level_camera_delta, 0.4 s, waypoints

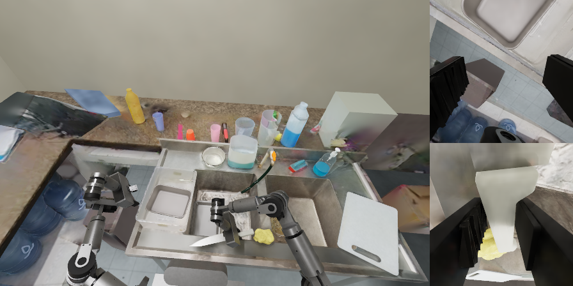R 145 1067 337, 42 91 7, -15 -1 99, 27. L -395 895 463, 10 97 23, 46 16 -87, 72. Camera 1123, 1 73 69, 100 -2 0

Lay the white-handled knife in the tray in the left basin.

R509470514500541500473 L567509486501558508500
